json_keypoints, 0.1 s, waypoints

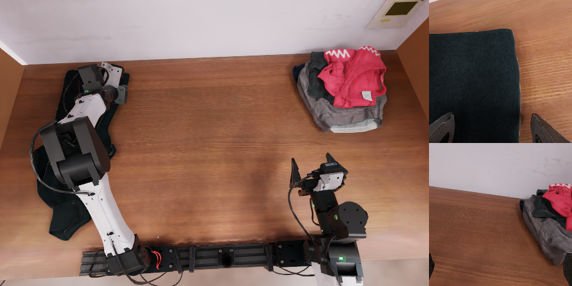R 243 -244 179, 99 6 -13, 8 -99 11, 91. L 602 382 28, 67 2 -74, -18 -97 -19, 56. Camera 71 28 797, 35 -1 -94, -4 -100 0
{"right": {"points": [124.4, -251.2, 194.9, 238.8, -188.5, 173.1, 247.5, -298.6, 185.9]}, "left": {"points": [521.3, 379.8, 117.0, 594.8, 345.4, 20.9, 608.4, 418.5, 34.9]}}

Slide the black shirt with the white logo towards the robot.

{"right": {"points": [124.4, -251.2, 195.0, 238.8, -188.5, 173.3, 247.5, -298.6, 186.0]}, "left": {"points": [520.5, 379.0, 103.8, 593.3, 344.4, 8.2, 607.2, 412.6, 20.2]}}
